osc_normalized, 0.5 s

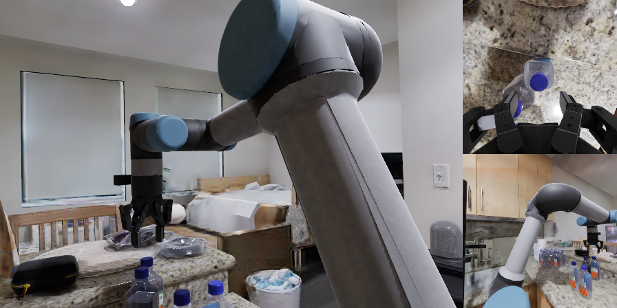R 672 117 230, 0 0 -100, 22 -97 0, 55. Camera -67 396 422, 81 -59 1, -59 -81 -3

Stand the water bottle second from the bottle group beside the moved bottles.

[-0.004, 0.000, -0.001, 0.000, 0.000, 0.000, -0.30]
